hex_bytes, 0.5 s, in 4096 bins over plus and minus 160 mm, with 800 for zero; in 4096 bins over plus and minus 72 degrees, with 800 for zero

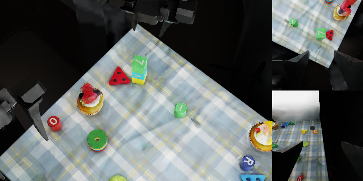R -187 655 209, 54 66 -52, -71 1 -71, 86. L 27 778 540, -12 95 -28, -96 -4 26, 56. Camera 921, 0 90 44, 100 0 0

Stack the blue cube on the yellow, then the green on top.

done
